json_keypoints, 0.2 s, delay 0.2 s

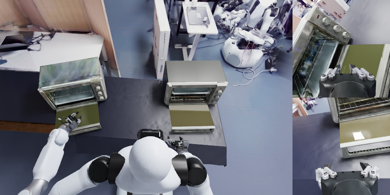R 302 -209 45, 74 9 -67, -1 -99 -14, 90. L 430 497 153, 80 -7 -59, -54 -52 -67, 28. Camera -140 24 1312, 53 -1 -85, 1 -100 2
{"right": {"points": [212.9, -219.8, 125.0, 302.2, -154.9, 52.7, 301.6, -263.7, 37.7]}, "left": {"points": [333.8, 505.0, 224.0, 417.2, 484.2, 136.8, 443.1, 509.2, 169.0]}}

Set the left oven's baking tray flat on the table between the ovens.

{"left": {"points": [399.5, 595.6, 205.8, 484.8, 584.3, 118.9, 511.4, 595.2, 156.6]}}
